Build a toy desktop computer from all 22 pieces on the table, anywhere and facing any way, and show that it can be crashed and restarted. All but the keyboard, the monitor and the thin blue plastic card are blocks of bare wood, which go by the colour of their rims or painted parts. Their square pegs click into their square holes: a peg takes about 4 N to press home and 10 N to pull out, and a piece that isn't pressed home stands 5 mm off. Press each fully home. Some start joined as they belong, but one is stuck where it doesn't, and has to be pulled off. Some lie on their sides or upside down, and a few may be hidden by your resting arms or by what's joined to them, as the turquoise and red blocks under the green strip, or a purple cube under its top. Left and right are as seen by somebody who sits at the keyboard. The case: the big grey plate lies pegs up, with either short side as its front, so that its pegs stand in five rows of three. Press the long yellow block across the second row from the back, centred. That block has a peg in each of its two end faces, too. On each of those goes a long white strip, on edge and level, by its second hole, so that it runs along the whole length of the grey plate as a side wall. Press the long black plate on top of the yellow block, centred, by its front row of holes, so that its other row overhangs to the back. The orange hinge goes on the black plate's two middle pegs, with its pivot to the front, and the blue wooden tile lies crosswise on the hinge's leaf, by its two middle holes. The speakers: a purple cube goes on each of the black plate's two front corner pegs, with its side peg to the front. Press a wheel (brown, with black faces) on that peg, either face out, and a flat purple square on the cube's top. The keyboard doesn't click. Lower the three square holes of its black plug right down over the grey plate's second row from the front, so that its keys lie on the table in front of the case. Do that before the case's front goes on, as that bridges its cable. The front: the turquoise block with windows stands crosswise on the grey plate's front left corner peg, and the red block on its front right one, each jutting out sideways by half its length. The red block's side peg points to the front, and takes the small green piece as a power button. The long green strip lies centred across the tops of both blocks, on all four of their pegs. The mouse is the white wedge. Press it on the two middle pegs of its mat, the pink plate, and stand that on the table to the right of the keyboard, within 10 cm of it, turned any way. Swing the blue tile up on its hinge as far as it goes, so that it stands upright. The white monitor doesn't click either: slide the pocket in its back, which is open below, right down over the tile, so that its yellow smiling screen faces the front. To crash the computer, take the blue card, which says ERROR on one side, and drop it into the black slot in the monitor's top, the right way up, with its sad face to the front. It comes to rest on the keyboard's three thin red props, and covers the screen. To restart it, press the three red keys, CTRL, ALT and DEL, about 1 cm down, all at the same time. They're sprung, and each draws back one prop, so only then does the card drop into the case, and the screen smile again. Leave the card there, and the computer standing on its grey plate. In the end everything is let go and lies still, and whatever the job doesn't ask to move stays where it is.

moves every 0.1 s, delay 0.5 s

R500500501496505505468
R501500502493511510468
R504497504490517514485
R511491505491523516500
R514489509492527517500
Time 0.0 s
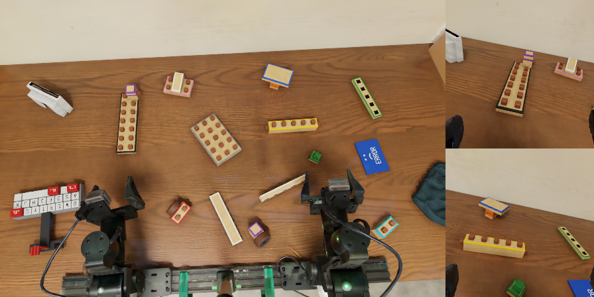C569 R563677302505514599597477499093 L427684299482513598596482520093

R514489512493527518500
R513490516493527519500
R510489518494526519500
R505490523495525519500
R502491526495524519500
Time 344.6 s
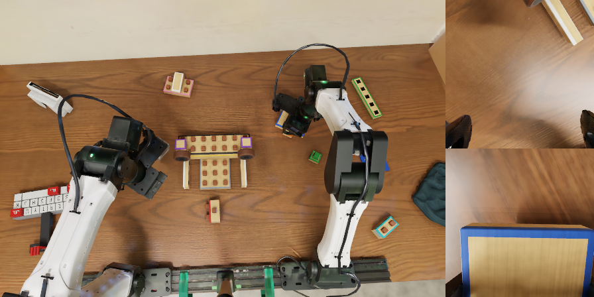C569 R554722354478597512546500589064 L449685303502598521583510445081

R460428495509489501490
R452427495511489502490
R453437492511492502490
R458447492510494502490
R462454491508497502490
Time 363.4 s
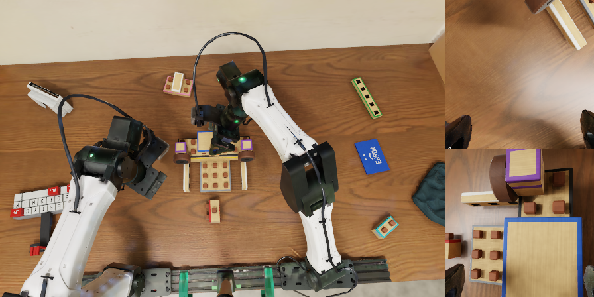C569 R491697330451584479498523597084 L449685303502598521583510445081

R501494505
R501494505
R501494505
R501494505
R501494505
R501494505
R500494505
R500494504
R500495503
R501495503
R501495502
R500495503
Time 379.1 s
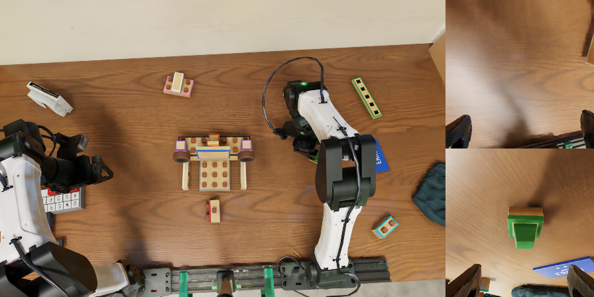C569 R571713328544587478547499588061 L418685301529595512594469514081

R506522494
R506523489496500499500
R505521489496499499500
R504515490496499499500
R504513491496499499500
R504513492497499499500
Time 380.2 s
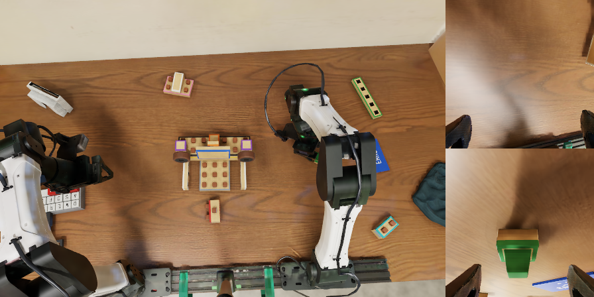C569 R572720328543588480549496587061 L418685301529595512594469514081

R503508491496498499500
R503506492496498499500
R503506492496498499500
R503506493497498499460
R502506493497498499460
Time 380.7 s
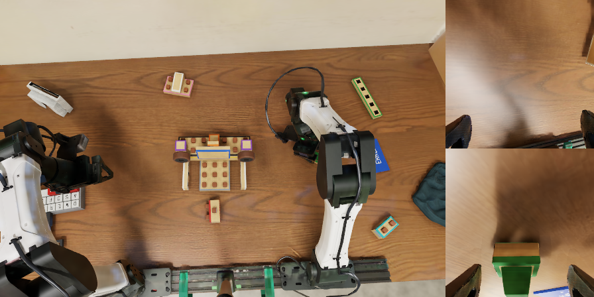C569 R573723328542588480549496587061 L418685301529595512594469514081

R502505492497498499460
R502505492496498499469
R502505492496498499469
R502505492496498499469
R502505492496498499490
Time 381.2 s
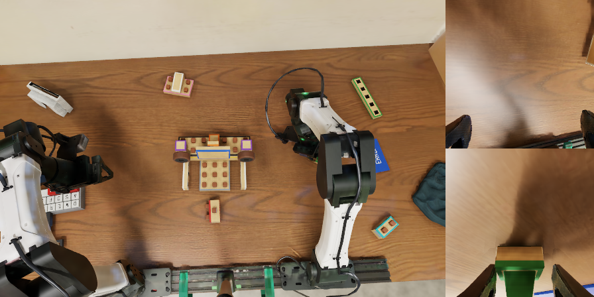C569 R573724328542588479550496587035 L418685301529595512594469514081

R502505492496498499490
R502505493497498499490
R502505493497498499490
R502505493497499499490
R502505493497499499490
R502505493497499499490
R502505493497499499490
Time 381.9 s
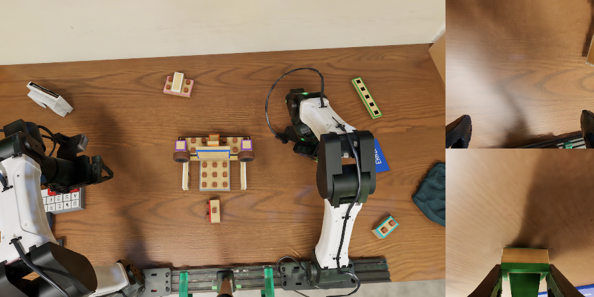C569 R573724328542588480549497587031 L418685301529595512594469514081

R502505493497499499490
R501484500501499500490
R499462506504500500490
R496441506506496500490
R492424512512492500490
R479418506515489500490
R467422499515487500490
R459441494514488500490
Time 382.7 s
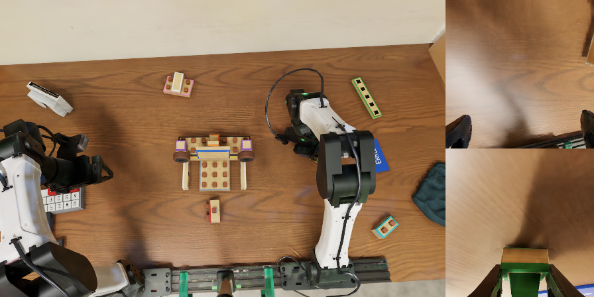C569 R574723326543587477548499588031 L418685301529595512594469514081

R460455492513491501490
R464465488512494501490
R475474488509497501490
R473477486508498502490
R469478483507498503490
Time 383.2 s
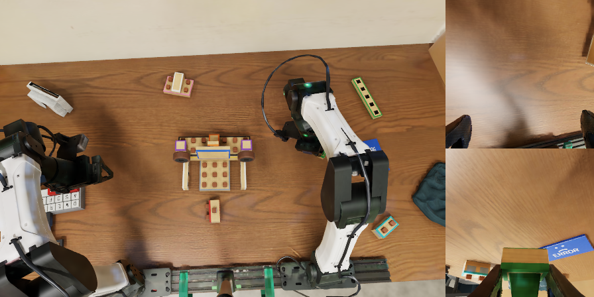C569 R568700323545588486539494592031 L418685301529595512594469514081

R461477481508498503490
R469480485508499504490
R469483485508500505490
R467484482507500506490
R460483478507498506490
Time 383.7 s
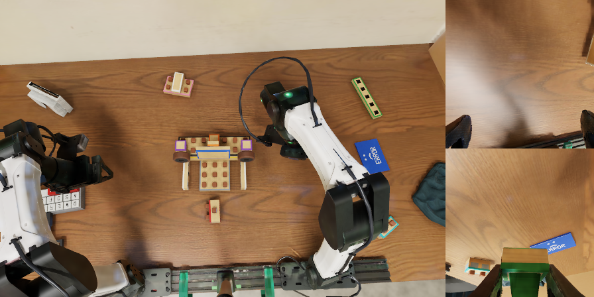C569 R555691319545589498529487595031 L418685301529595512594469514081

R468485482507499506490
R469486482506500507490
R467487480505500507490
R460488477504499507490
R468487483504500507490
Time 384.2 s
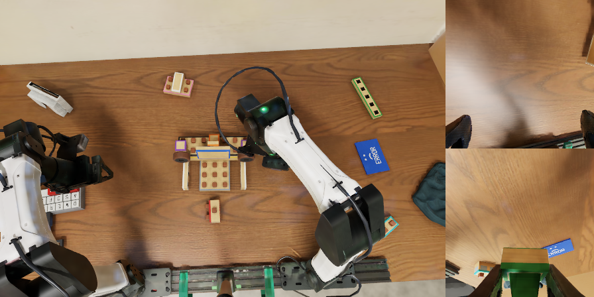C569 R542688312543590505524484596031 L418685301529595512594469514081

R467490485504500507490
R463492484503500507490
R457495480501498506490
R466497485500500505490
R466502485500500504490
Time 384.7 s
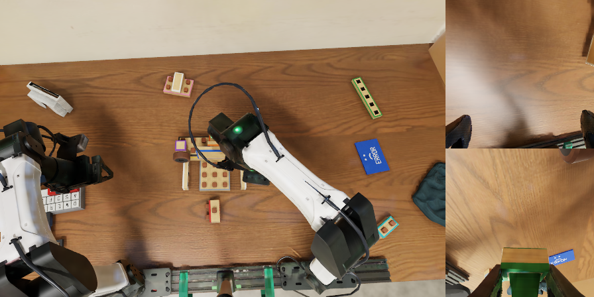C569 R529687304540591508519483597031 L418685301529595512594469514081

R464504484499499504490
R458505480499497504490
R467503484499499504490
R467505484500499504490
R465508484500498504490
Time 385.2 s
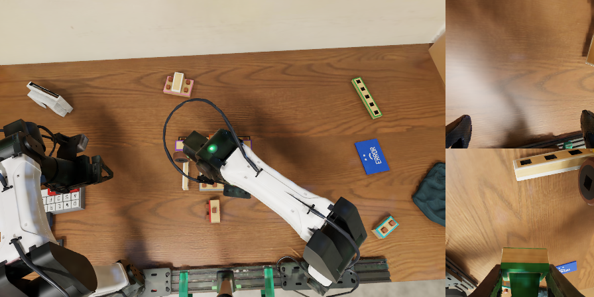C569 R517687297537592509515484598031 L418685301529595512594469514081

R459513482500496504490
R468509486500497505490
R474514490499497503490
R479517493499496501490
R480522493498495499490
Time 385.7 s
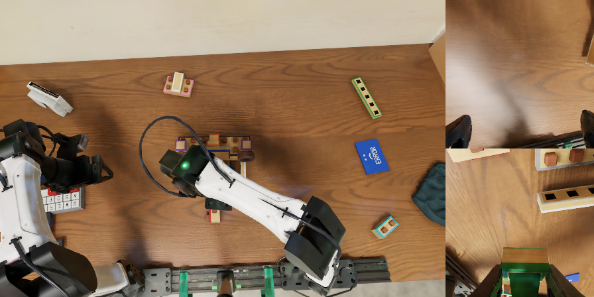C569 R505692291537593509510487599031 L418685301529595512594469514081

R482520492498494498490
R486509494499496500490
R488506497498497500490
R490505499498497500490
R491507499497497498490
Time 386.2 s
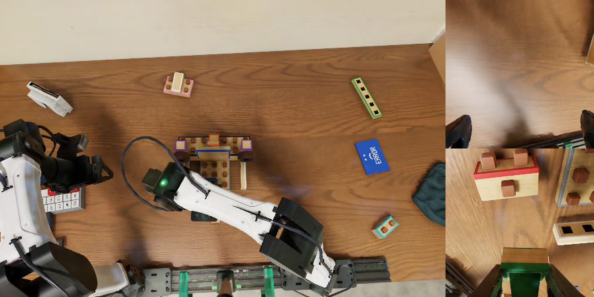C569 R497700286538592509503489599031 L418685301529595512594469514081

R492506498497497498490
R492504499497498499490
R492503498497498499490
R492503498497498499490
R493503498497498499490
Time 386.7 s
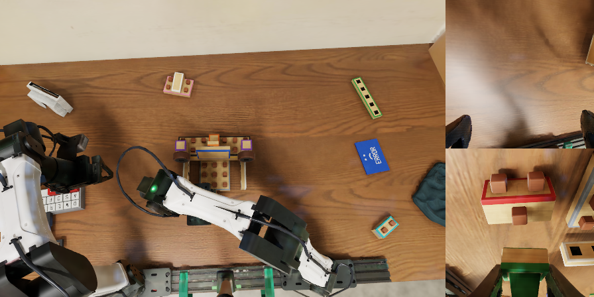C569 R494707285543590507499492600031 L418685301529595512594469514081

R493500498
R493497498
R492495498
R492495498
R493495498
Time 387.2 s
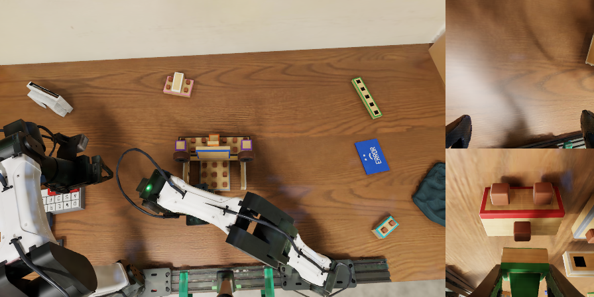C569 R494711285549587505497497600031 L418685301529595512594469514081

R493495498
R493495498
R493495498
R493495498
R493496498
R494497498
R496498498
R497498498
R497498498
R497498498
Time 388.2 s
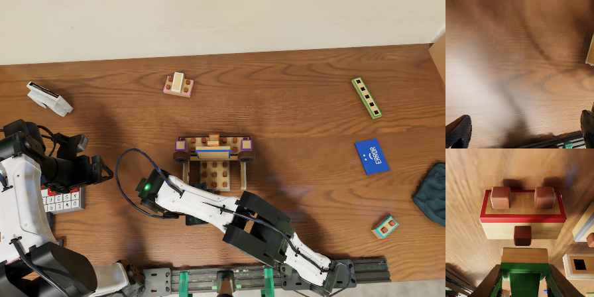C569 R494712285549587504496498600031 L418685301529595512594469514081

R497498498
R497498498
R497498498
R498499499
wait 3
R498501501
R496502501500499502490
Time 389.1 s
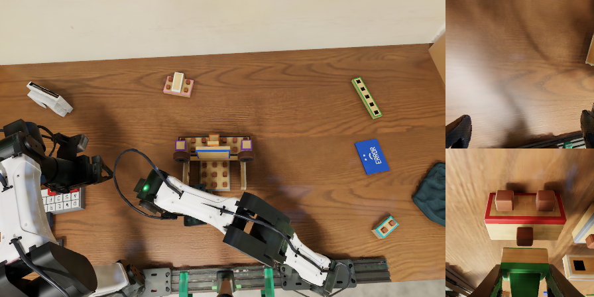C569 R493711284548588504496498600031 L418685301529595512594469514081

R497505501500499501490
R499508500499499499490
R501510500
R501512499499500498490
R501511499499500497490
R503512499498500497490
R502512499498500497490
R500500500500500500490
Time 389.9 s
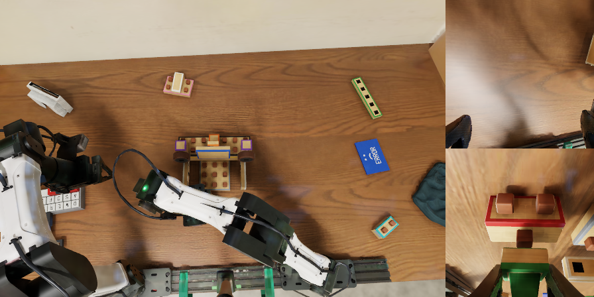C569 R492712284548588504495499600031 L418685301529595512594469514081

hold
hold
hold
R499498501501500501490
R498495502502500502490
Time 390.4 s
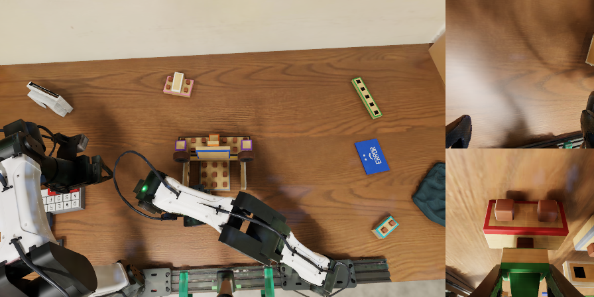C569 R492713284550587503494499600031 L418685301529595512594469514081

R498495502
R498495502
R498495502
R498495502
R498495502
R498498501
R498501500500501501490
R499504499
R499506499499501500490
R500507498
R500510498499501499490
R501512498498501497490
R502514498498501496490
R502517498498501496490
R504519497497500495490
R505518496497500495490
R505519496497501495490
R506521496497501494490
R500500500500500500490
R500500500
hold
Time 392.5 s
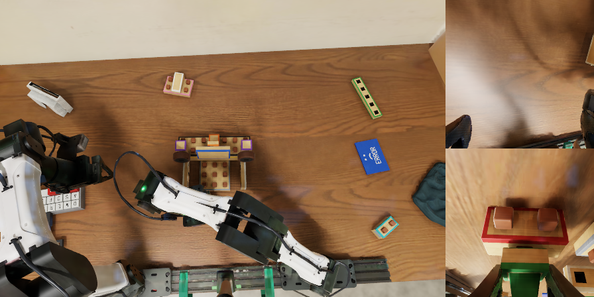C569 R492715284550586503494500600031 L418685301529595512594469514081

hold
R497483501502500505490
R495466502505500509490
R504460499509505512490
R514461496511509514490
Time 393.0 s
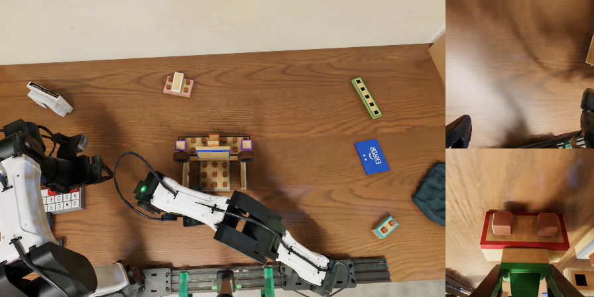C569 R492716284551586503494500600031 L418685301529595512594469514081

R524473493513513513490
R529482492513516511490
R533486494513518510490
R534486498514519511490
R535485503515520511490
R537485507515521511490
R538486513516521510490
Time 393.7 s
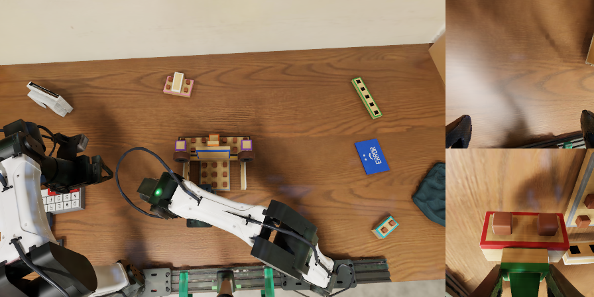C569 R494704283534593510502488599031 L418685301529595512594469514081

R539487516516521510490
R540488521516520509490
R541488524515520509490
R541489527515519509490
R540490529515518510490
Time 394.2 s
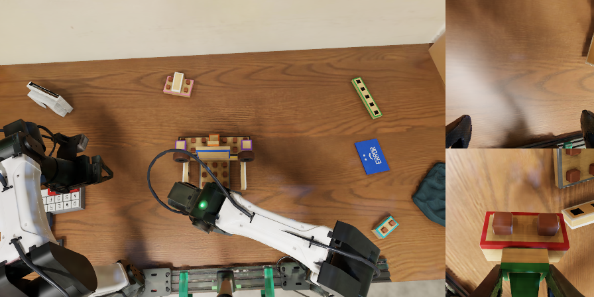C569 R506697282519596520526476593031 L418685301529595512594469514081

R539491530515517509490
R539492530514515508490
R530497521509511504490
R529499521508510503490
R529500525509510505490
